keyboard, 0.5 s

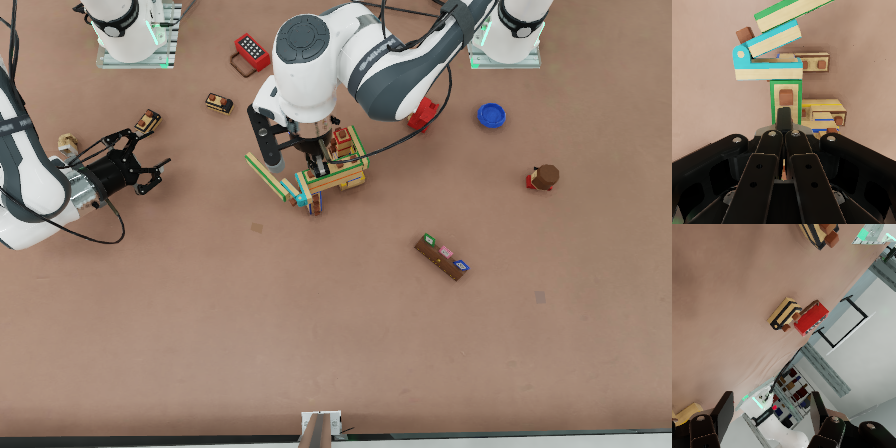R -387 910 488, 59 37 72, -40 -64 65, 66. L -32 808 397, 1 100 0, -35 1 94, 1. Camera 1050, 1 95 32, 100 -2 0

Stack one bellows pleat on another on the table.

R> a39 f10 w26 k16 q13 l2 x1 L> x1
